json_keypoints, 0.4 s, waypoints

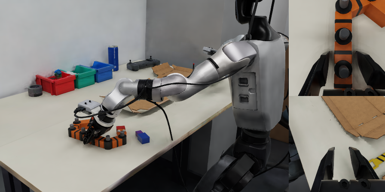R 264 -188 100, 34 65 -68, 88 -48 -2, 29. L 343 405 13, 56 7 -83, 13 -99 0, 50. Camera -319 966 478, 58 -73 -35, -78 -62 0
{"right": {"points": [222.7, -265.9, 181.3, 242.7, -175.9, 100.7, 285.3, -199.3, 99.8]}, "left": {"points": [275.9, 396.6, 112.1, 347.4, 370.7, 13.0, 338.7, 439.7, 13.1]}}

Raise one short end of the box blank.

{"right": {"points": [222.7, -265.9, 181.3, 242.3, -175.6, 100.7, 285.7, -199.5, 99.8]}, "left": {"points": [276.0, 394.8, 158.7, 348.9, 368.6, 60.7, 340.8, 437.7, 60.9]}}
